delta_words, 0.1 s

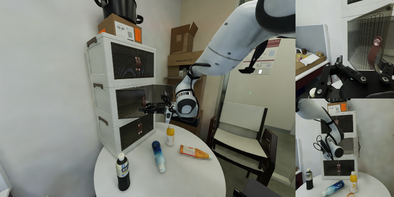R -56 206 571, -98 -1 18, 18 2 98, 89. Camera 612, 0 25 97, 100 1 0

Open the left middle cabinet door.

R right 2 up 6 near 92 tipaway 1 ccw 1 tipright 1
